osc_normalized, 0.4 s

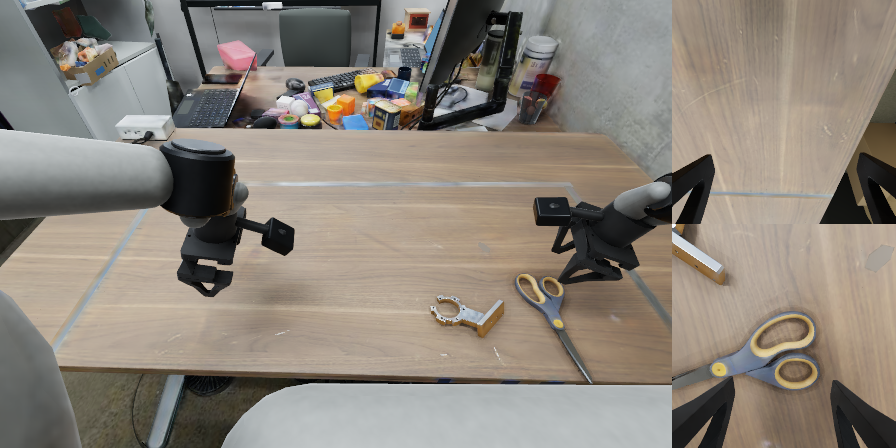R 402 -315 94, 10 21 -97, 97 -26 4, 61. L 376 251 117, -1 24 -97, -100 -4 0, 89. Base. Camera 62 60 535, 70 0 -72, 1 -100 0

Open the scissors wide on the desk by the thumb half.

[0.047, -0.204, -0.057, 0.321, -0.098, -0.249, 0.05, 0.000, 0.000, 0.000, 0.000, 0.000, 0.000, -0.98, 0.000, 0.000, 0.000]
